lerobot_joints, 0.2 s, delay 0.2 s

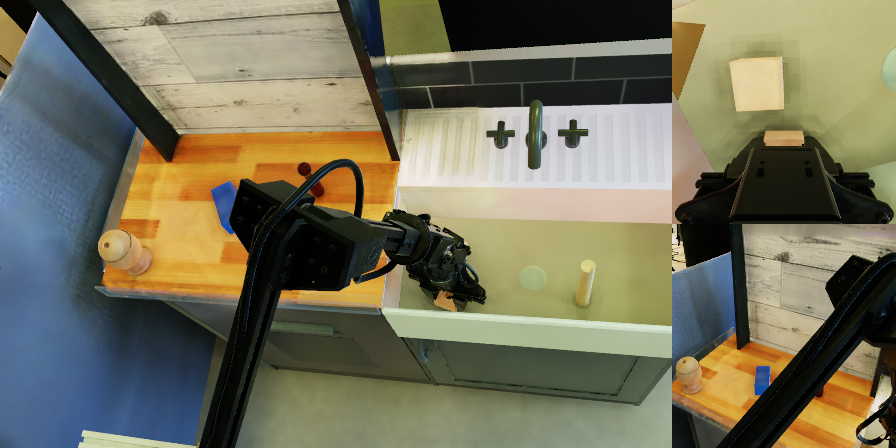R joints -24 52 14 5 23 -13, 294 -135 15, 0 0 -100, -26 -97 0, 29. Camera 31 -258 828, 38 32 -87, 19 -95 -26
{"j1.pos": -24.2, "j2.pos": 51.9, "j3.pos": 14.2, "j4.pos": 4.5, "j5.pos": 22.6, "j6.pos": -13.3, "grip.pos": 52}

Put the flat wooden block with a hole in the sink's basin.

{"j1.pos": -24.5, "j2.pos": 52.0, "j3.pos": 13.9, "j4.pos": 5.0, "j5.pos": 22.8, "j6.pos": -13.6, "grip.pos": 0}
